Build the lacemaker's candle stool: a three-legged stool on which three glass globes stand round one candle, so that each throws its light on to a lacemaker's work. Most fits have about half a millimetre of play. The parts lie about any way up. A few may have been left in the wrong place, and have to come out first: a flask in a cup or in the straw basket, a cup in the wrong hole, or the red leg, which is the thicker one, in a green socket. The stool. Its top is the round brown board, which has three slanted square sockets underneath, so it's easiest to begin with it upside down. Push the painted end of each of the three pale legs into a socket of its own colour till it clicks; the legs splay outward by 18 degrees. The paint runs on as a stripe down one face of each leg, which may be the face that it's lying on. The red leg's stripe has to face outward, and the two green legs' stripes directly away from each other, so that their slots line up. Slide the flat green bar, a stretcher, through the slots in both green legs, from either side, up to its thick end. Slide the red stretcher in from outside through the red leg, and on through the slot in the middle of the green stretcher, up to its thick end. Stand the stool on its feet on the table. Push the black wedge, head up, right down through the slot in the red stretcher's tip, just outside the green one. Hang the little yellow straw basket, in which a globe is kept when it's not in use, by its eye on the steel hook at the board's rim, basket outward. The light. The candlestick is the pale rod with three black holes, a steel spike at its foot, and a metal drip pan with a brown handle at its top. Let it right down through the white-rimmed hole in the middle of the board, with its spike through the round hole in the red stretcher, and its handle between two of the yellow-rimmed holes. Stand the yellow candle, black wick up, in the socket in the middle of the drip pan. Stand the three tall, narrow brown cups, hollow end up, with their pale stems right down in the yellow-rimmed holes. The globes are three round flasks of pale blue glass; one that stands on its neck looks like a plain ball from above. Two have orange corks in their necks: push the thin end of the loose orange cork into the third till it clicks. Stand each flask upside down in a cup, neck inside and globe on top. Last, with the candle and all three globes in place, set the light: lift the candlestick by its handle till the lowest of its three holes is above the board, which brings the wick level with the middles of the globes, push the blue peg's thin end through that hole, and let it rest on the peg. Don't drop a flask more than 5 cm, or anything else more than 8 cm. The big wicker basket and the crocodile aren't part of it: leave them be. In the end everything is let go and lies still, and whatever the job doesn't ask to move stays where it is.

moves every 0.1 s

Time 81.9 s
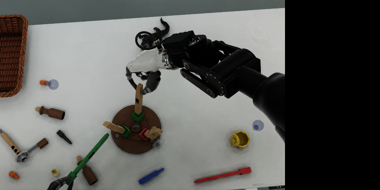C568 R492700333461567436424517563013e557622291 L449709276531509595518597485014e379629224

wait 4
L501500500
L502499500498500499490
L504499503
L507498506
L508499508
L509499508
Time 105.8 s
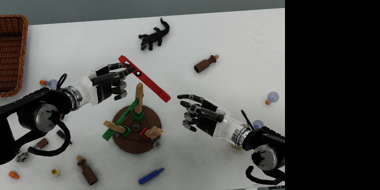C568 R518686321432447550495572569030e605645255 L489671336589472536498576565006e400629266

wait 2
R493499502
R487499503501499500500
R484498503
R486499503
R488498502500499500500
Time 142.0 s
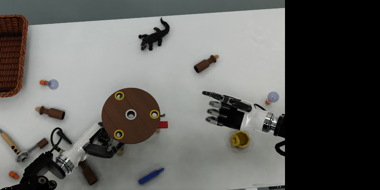C568 R536687325441436549460576551030e602645259 L481712303599489506498533595025e399657239

L488493504
L481491505
L472491506504502505500
L468492507506505510500
L468496509511509517500
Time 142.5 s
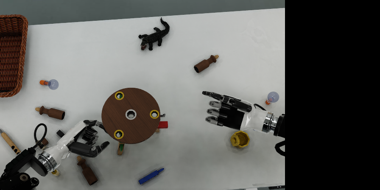C568 R536687325441436549460576551030e602645259 L470711303600500499501527596026e393651239

L470500510514513523500
L471500513516514525500
L472498515517514526500
L474499513517514526500
L475498513517515525500
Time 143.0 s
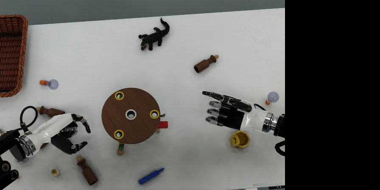C568 R536687325441436549460576551030e602645259 L455715305584550479521507598026e388639245

L476498513516515525500
L476498514516515525500
L477498513516515525500
L478498512516515525500
L480498512516515524500
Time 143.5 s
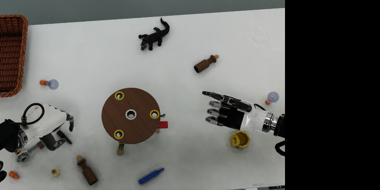C568 R536687325441436549460576551030e602645259 L441719308542588479547499588026e386630249

L480498511515514523500
L486497509512511517500
L492497507508508512500
L497497505504504506500
L502496504
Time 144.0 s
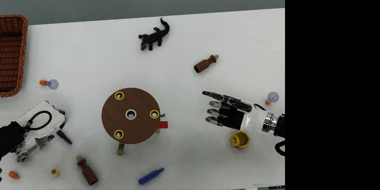C568 R536687325441436549460576551030e602645259 L434720310516598488560500580026e386626250

L503497503
L503497502
L503497502
L503497502
L503497502
L503497502
L502498502
L502498502
L502498502
L502498502
L502498502
L502498502
L501499501
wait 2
L500504501
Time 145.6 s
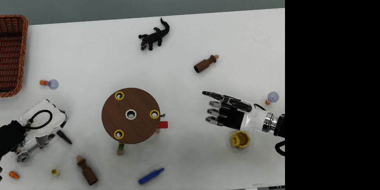C568 R536687325441436549460576551030e602645259 L435720311516598489560499580026e386626251

L500508501
L500510500
L501507499
L500507499
L500507500
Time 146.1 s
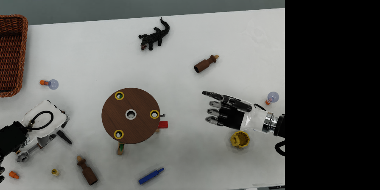C568 R536687325441436549460576551030e602645259 L435723312516598489560499580026e387629251

L499508500
L500507500
L500507499
L500506499
L500506499
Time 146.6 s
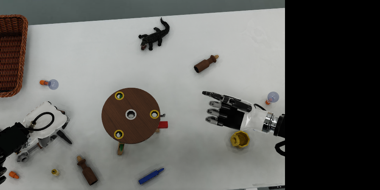C568 R536687325441436549460576551030e602645259 L434726312516598489560499580026e389631252

L500505499
L500505499
L500504500
L500504500
L500505500
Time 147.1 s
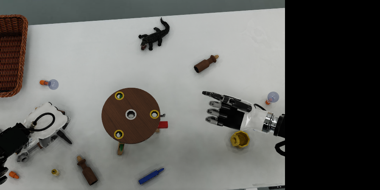C568 R536687325441436549460576551030e602645259 L434728312516598489560499580026e389632252

L499505499
L499505499
L500504499
L501503500500500500484
L501503500500500500484
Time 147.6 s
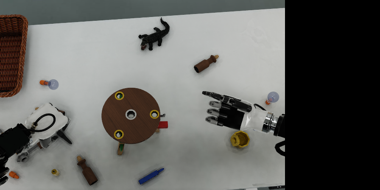C568 R536687325441436549460576551030e602645259 L434730312516598489560499580019e390634253

L500503500500500500489
L500502500
L501501500500500500492
L500501500500500500492
L500501499500500500492
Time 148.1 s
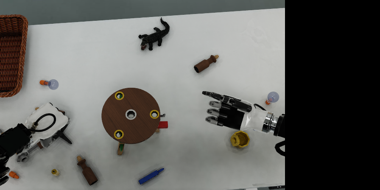C568 R536687325441436549460576551030e603644259 L434730313516598489560499580011e390633253

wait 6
R491494497496500497500 L500493499
R482489494493501495500 L501485499
R470477490488502492494 L507470503501501500492
R461471486483502489494 L514458506501502500492
R455464483483501489494 L526450509501504500492
